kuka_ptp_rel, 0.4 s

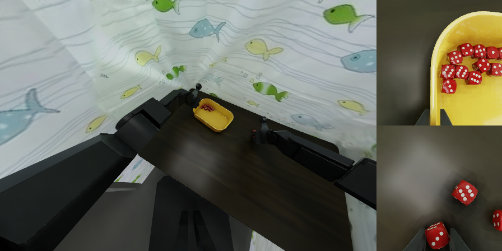R joints -9 55 45 -91 -61 -21 37, 473 -376 18, 42 3 -91, 8 -100 0, 20. L joints 47 2 -45 33 37 -19 -41, 696 -42 50, 32 -49 -81, -66 -73 18, 9. Torso joints 40. Base. Camera 217 24 598, 50 -1 -87, 0 -100 0

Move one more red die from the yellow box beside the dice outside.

R: PTP_REL {A1 3.17, A2 2.71, A3 -1.92, A4 -7.97, A5 -1.39, A6 -8.31, A7 0.76}
R: GRIP(28.2)
L: PTP_REL {A1 -1.44, A2 -2.46, A3 1.02, A4 9.38, A5 1.01, A6 2.57, A7 -6.35}
L: GRIP(28.3)
